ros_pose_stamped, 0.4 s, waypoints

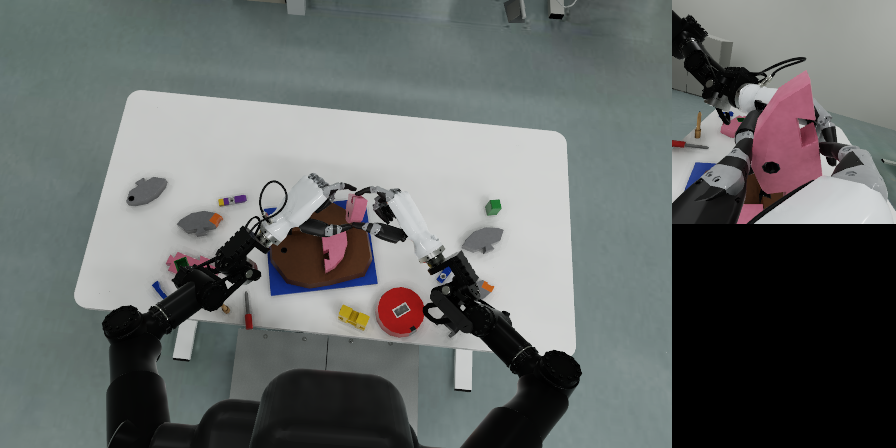R 468 -47 212, 3 100 -7, 96 -1 28, 52, tips 18 119 190, 20 186 204, -4 127 155, -24 136 149, -45 144 144. L 482 -30 186, 2 -99 -13, 89 -4 46, 67, tips 3 92 201, 1 188 213, 23 124 157, 41 135 149, 59 146 140. Camera 66 -23 1223, 34 1 -94, 9 -100 2
right_pose: {position: {x: 0.4681, y: -0.0467, z: 0.2121}, orientation: {x: -0.446, y: -0.581, z: -0.551, w: 0.400}}
right_gripper: {position: 0.0519}
right_thumb: {thumb_x: 0.0175, thumb_y: 0.1187, thumb_z: 0.1901}
right_index: {index_x: 0.0197, index_y: 0.1865, index_z: 0.2042}
right_middle: {middle_x: -0.0042, middle_y: 0.1272, middle_z: 0.1550}
right_ring: {ring_x: -0.0245, ring_y: 0.1357, ring_z: 0.1488}
right_little: {little_x: -0.0447, little_y: 0.1444, little_z: 0.1438}
left_pose: {position: {x: 0.4817, y: -0.0300, z: 0.1858}, orientation: {x: 0.639, y: 0.396, z: -0.333, w: 0.569}}
left_gripper: {position: 0.0666}
left_thumb: {thumb_x: 0.0025, thumb_y: 0.0923, thumb_z: 0.2009}
left_index: {index_x: 0.0005, index_y: 0.1883, index_z: 0.2134}
left_middle: {middle_x: 0.0226, middle_y: 0.1240, middle_z: 0.1572}
left_ring: {ring_x: 0.0407, ring_y: 0.1354, ring_z: 0.1488}
left_little: {little_x: 0.0587, little_y: 0.1457, little_z: 0.1401}

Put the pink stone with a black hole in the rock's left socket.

right_pose: {position: {x: 0.4682, y: -0.0467, z: 0.2121}, orientation: {x: -0.446, y: -0.581, z: -0.551, w: 0.399}}
right_gripper: {position: 0.0064}
right_index: {index_x: 0.0197, index_y: 0.1863, index_z: 0.2042}
left_pose: {position: {x: 0.4817, y: -0.0309, z: 0.1858}, orientation: {x: 0.639, y: 0.396, z: -0.333, w: 0.569}}
left_gripper: {position: 0.0112}
left_thumb: {thumb_x: 0.0052, thumb_y: 0.0964, thumb_z: 0.2011}
left_index: {index_x: 0.0039, index_y: 0.1822, index_z: 0.2145}
